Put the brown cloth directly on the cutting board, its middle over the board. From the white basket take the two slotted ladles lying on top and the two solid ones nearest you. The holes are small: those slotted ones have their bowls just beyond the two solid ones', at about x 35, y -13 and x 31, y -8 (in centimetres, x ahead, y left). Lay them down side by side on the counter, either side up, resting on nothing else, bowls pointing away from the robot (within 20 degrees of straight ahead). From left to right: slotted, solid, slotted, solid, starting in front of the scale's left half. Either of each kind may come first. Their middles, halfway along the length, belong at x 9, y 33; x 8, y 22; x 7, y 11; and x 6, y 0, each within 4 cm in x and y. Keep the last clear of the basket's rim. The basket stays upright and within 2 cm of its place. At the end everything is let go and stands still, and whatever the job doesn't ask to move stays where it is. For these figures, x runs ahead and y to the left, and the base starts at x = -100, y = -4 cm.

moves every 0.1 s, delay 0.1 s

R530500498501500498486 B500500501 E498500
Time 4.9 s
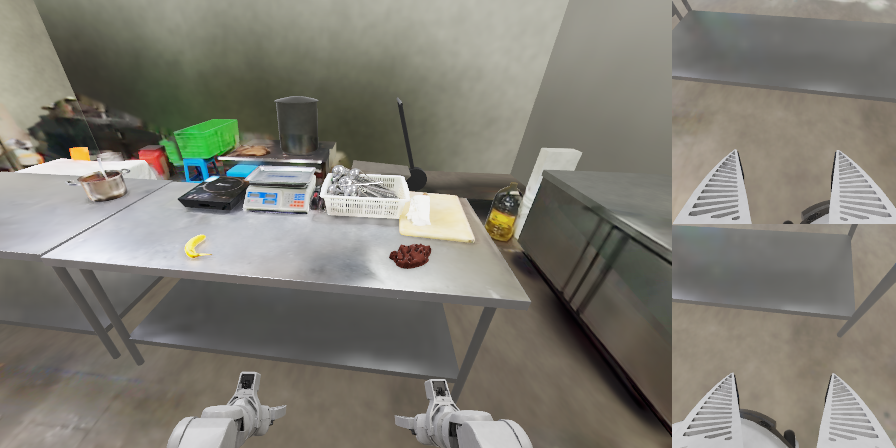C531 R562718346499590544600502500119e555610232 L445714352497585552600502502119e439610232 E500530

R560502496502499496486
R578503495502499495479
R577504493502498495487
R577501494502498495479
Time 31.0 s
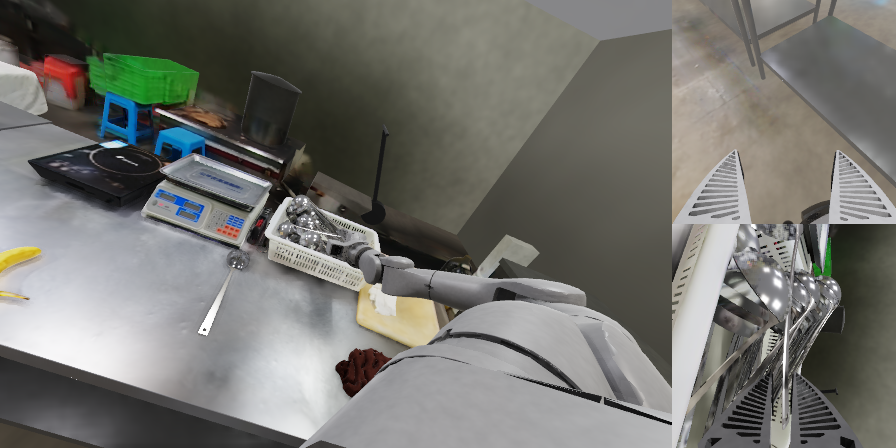C528 R553619463485535592488407533024e605554316 L383709278462585536571502570119e462606187 E452539

R499500502500500500475e499508497
R500500501500500500475e500508497
R500497502500500501491
R500500500500500501493
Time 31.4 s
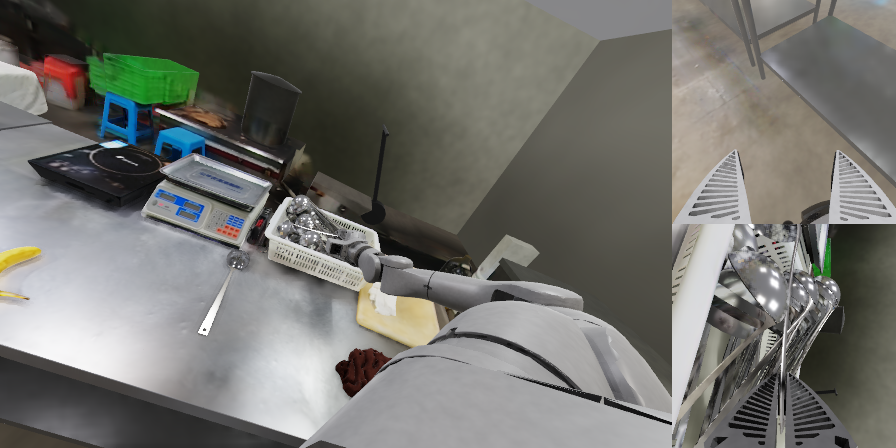C528 R553619463484535592488406533006e605555316 L383709278462585536571502570119e462606187 E452539

R500501500500500500494
R500501500500500500494
R500490502
R500478503
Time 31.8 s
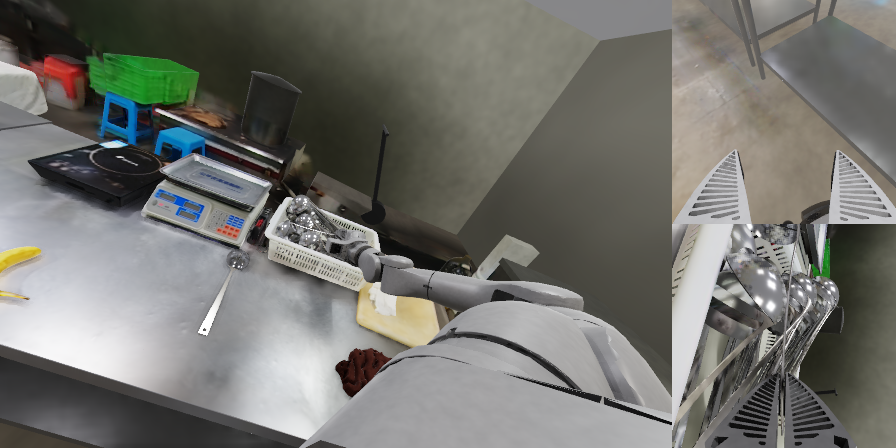C528 R553618464484535592488407534004e605555315 L383709278462585536571502570119e462606187 E452539

R499468499
R500468493
R500464485e511502481
R500462480e512502479
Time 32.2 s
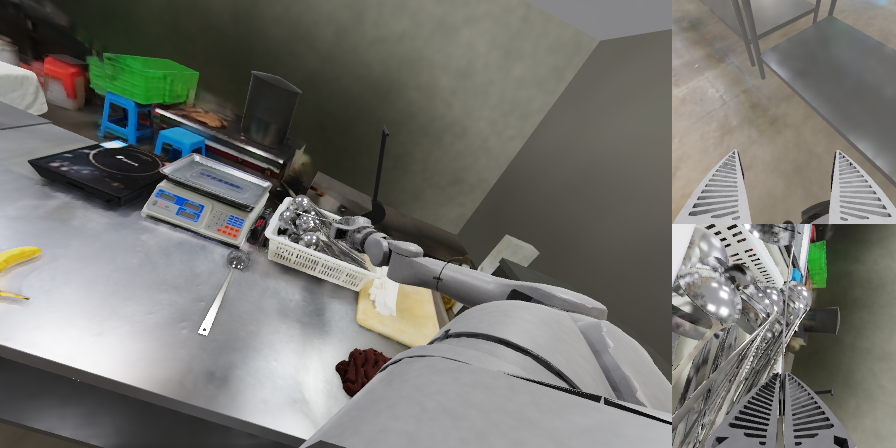C528 R551603462484535592488406533004e607554312 L383709278462585536571502570119e462606187 E452539

R502476487
R504495495
R504502499
hold
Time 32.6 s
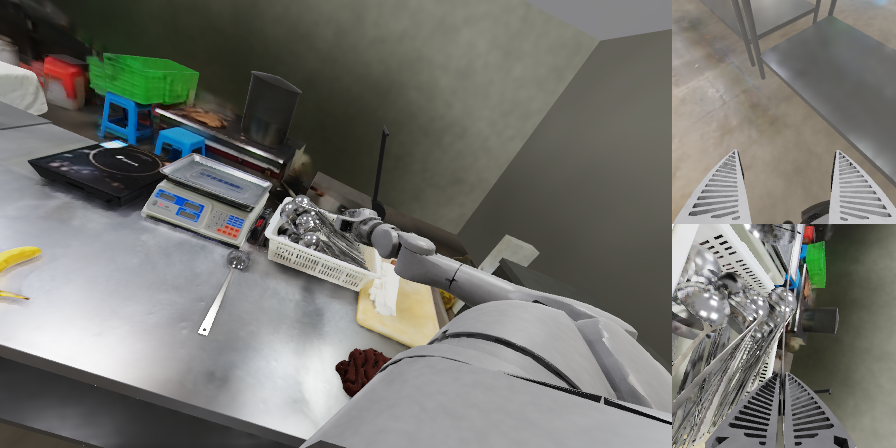C528 R551597459484535592488406533004e610554308 L383709278462585536571502570119e462606187 E452539

hold
R498498487491506506496
R495497473482512513496
R489495467479514517496
R488497467479514518496
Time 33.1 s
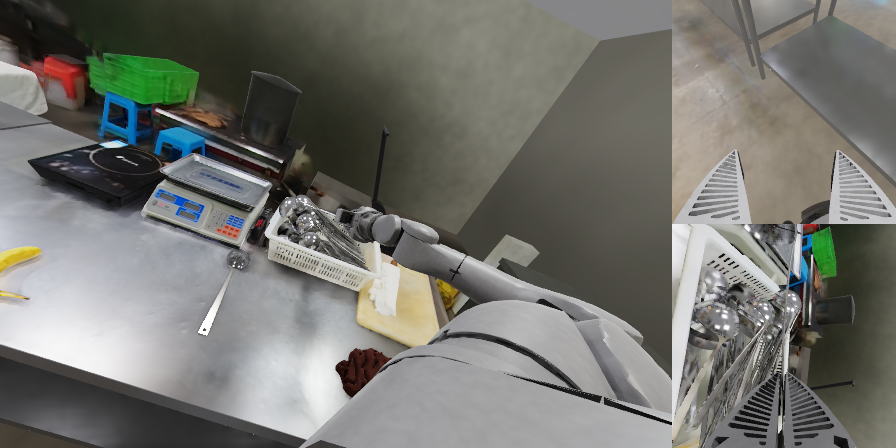C528 R551599450490553584507416553004e609554310 L383709278462585536571502570119e462606187 E452539

R485497468479514518496
R482498468480514517496
R479500468480515517496
R478501468480515517496
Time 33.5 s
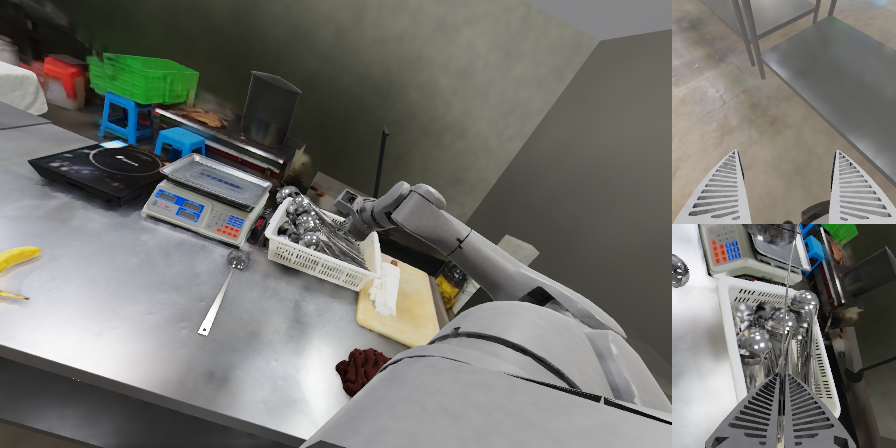C528 R546602435490575566538441572004e604554318 L383709278462585536571502570119e462606187 E452539

R481500476484512514496
R485498483488509511496
R487499486490507510496
R492504486491507507496
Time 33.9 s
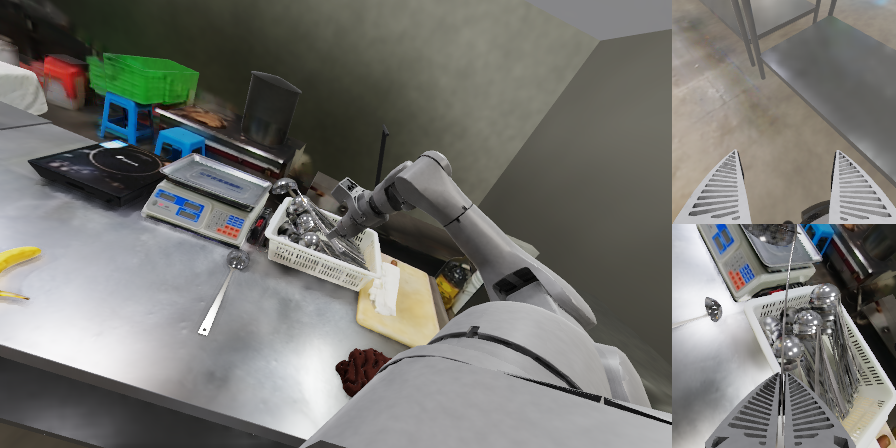C528 R538604426484584551556465575004e598552325 L383709278462585536571502570119e462606187 E452539

R488514475485510510496
R483517467480513514496
R480518464477515516496
R479516465478515516496
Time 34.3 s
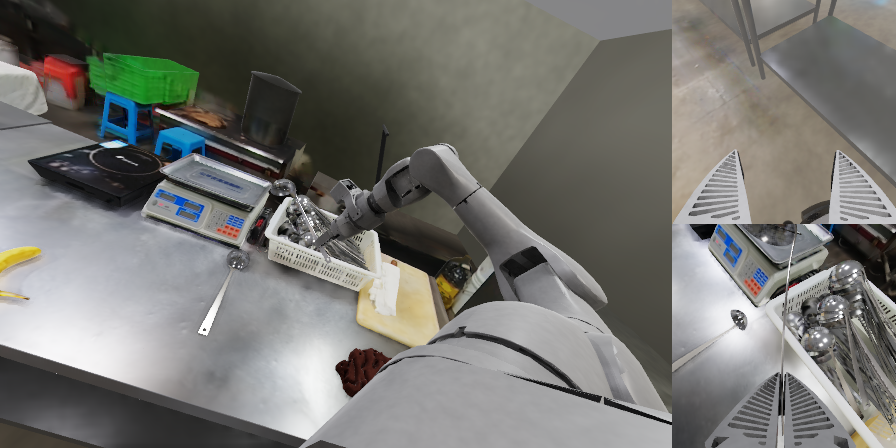C528 R531610412473591531572497570004e598546327 L383709278462585536571502570119e462606187 E452539

R480516467478515516496
R479516467478515516496
R480516467479515516496
R480518466479515516496
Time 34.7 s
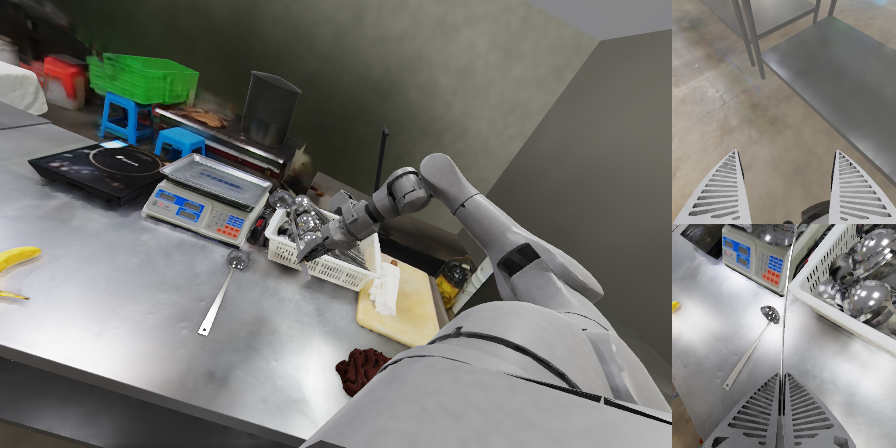C528 R520617395456589509580535549004e599546326 L383709278462585536571502570119e462606187 E452539

R481521466478515516496e513501486
R482522468479514515496e512501485
R485534469481513513496
R486541473483512512496
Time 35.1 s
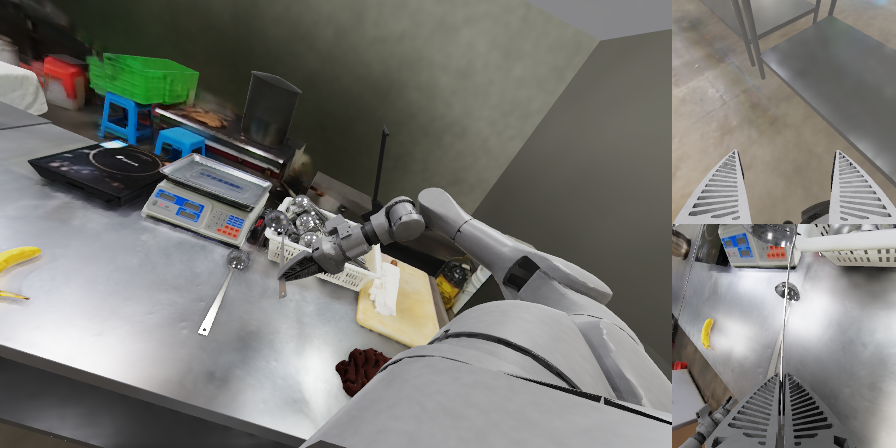C528 R512627380438578493576562520004e602548322 L383709278462585536571502570119e462606187 E452539

R491544486490508508496
R496545497496504504496
R497545504
R496543507e488511511
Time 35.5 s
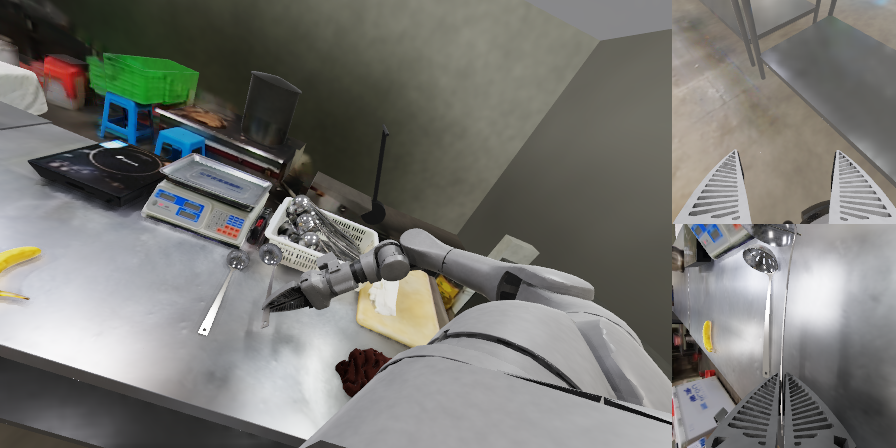C528 R510647374432572489572569506004e603551320 L383709278462585536571502570119e462606187 E452539

R496528508e490514507
R490505515503500502496
R492499512
R497501506e497513498
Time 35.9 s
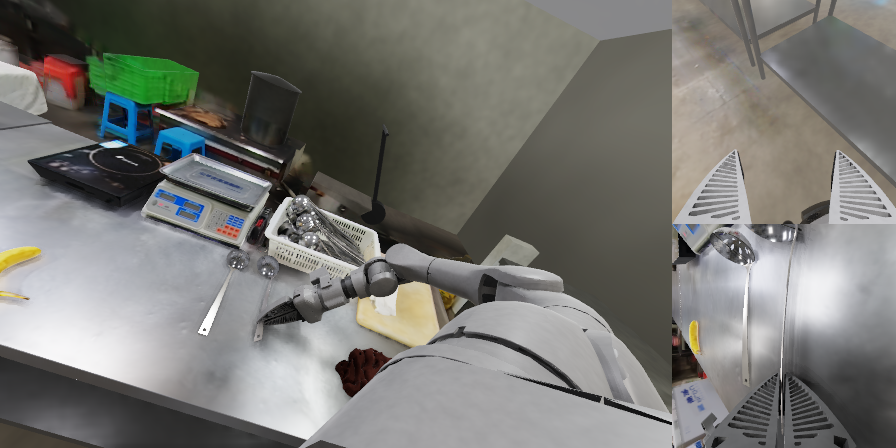C528 R510656375432572490572569507004e600555322 L383709278462585536571502570119e462606187 E452539

R498499505501500500514e499514495
R495495504501500501506
R497497503
R499499501
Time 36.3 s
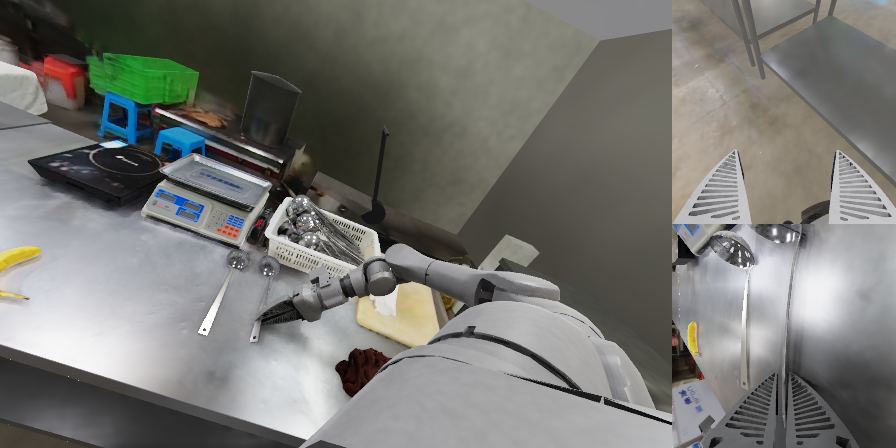C528 R510656376432573490572569507010e600557321 L383709278462585536571502570119e462606187 E452539

R499498501
hold
hold
R503502500
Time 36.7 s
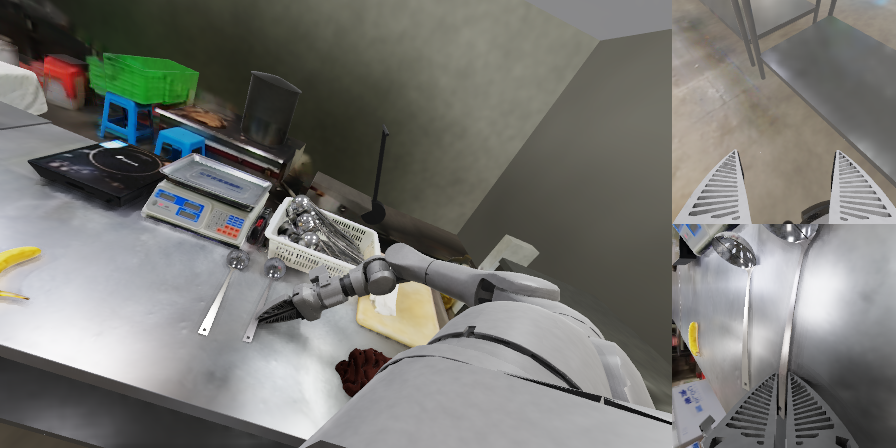C528 R509656376432573490572569508010e600557321 L383709278462585536571502570119e462606187 E452539

R505504500
R504502501
R502501501e499509496
Re500509496
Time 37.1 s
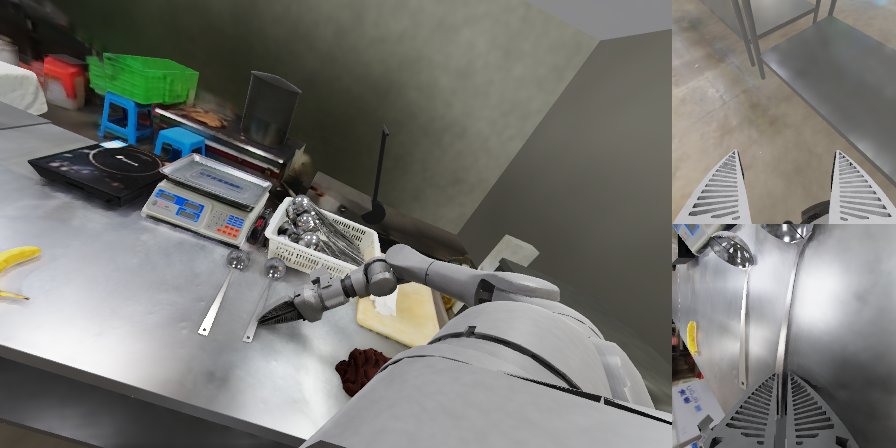C528 R511657376432573490572568508010e600558321 L383709278462585536571502570119e462606187 E452539

R499499501
hold
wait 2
R507500501
R514500501
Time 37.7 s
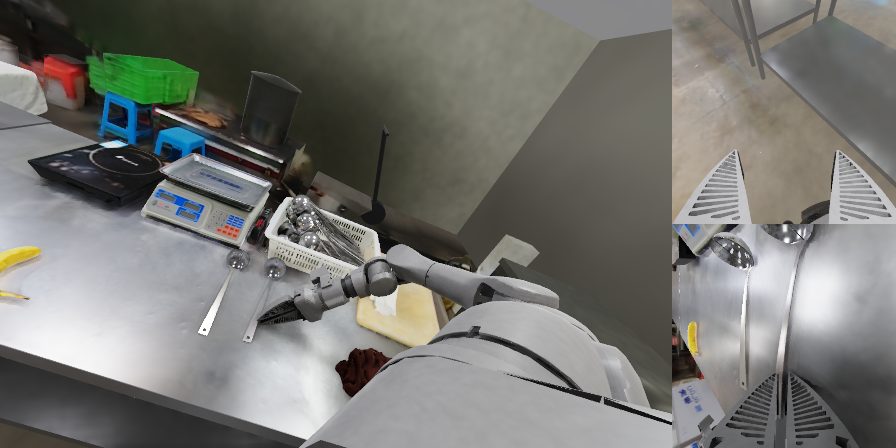C528 R511656376432573490572569508010e600560320 L383709278462585536571502570119e462606187 E452539

R523495501e503508491
R529491500501500500500e505507489
R526470501507495498505
R524453500513489495505
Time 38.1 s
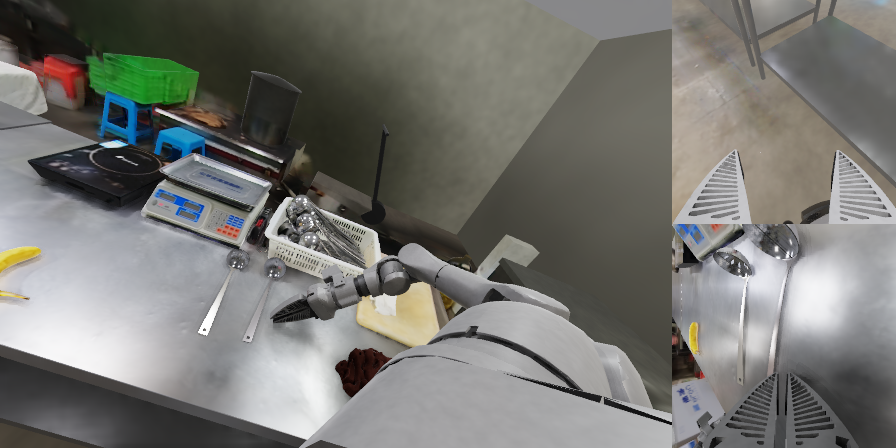C528 R520649380433574494572568515011e601560317 L383709278462585536571502570119e462606187 E452539

R525454502517484493506
R529462510519483491500
R525467525521482492500e508478501
R524474533522482493500e506475503
